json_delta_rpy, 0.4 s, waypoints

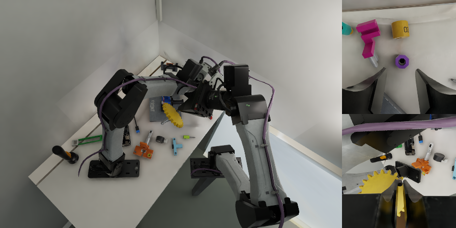R 138 -61 257, 44 71 -55, -2 -60 -80, 8. L 336 -129 53, 51 -47 -72, -69 -72 -2, 46. Camera -192 -8 837, 47 -2 -88, -2 -100 1

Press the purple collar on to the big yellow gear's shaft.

{"right": {"position": {"x": 0.0, "y": -0.6, "z": -0.8}, "rotation": {"roll": -0.2, "pitch": 0.5, "yaw": -0.1}, "grip": 0.00}, "left": {"position": {"x": 7.2, "y": -8.5, "z": -16.5}, "rotation": {"roll": 0.6, "pitch": 1.0, "yaw": 0.0}}}
